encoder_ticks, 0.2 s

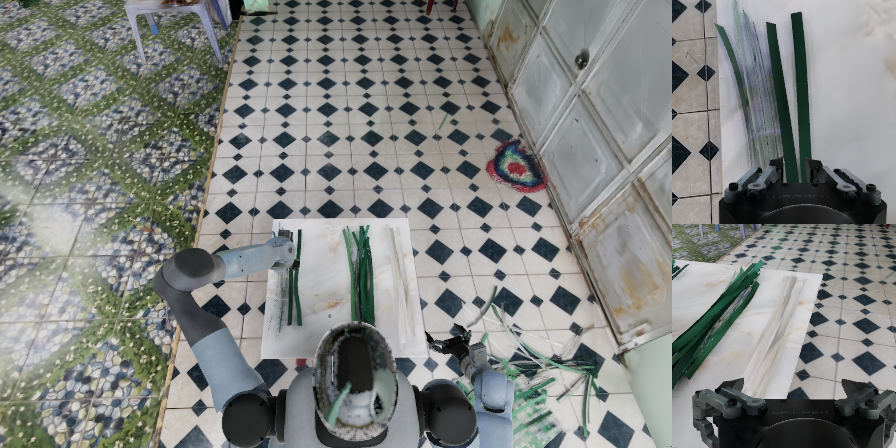R joints -113 76 71 135 19 -33 -38, 293 -333 126, 77 21 -60, 25 -97 -2, 103. L joints 132 59 -70 -90 -151 24 -33, 557 183 56, 26 -3 -97, -11 -99 0, 24. Camera -99 38 1385, 54 -2 -84, -3 -100 1
764,2918,2855,3580,2269,1673,1620,103,3550,2719,1248,1028,333,2319,1677,24

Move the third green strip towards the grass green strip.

764,2918,2855,3580,2269,1673,1620,103,3581,2753,1237,1077,317,2318,1677,22
